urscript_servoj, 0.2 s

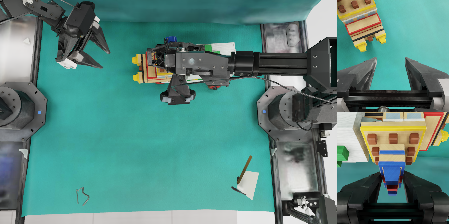R joints -7 11 3 -31 72 -92, 151 -56 194, 50 4 -86, -8 100 0, 30. L joints 42 -14 33 -44 61 77, 122 145 215, -27 -60 -75, -94 33 8, 46. Camera -145 -12 826, 18 -5 -98, 0 -100 5
servoj([-0.1176, 0.1968, 0.0484, -0.5453, 1.2614, -1.6101]) # right
rq_move(137) # right
servoj([0.7245, -0.2529, 0.5704, -0.7684, 1.0588, 1.3522]) # left
rq_move(78) # left

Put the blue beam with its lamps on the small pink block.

servoj([-0.1174, 0.1953, 0.0546, -0.5475, 1.2528, -1.6113]) # right
rq_move(255) # right
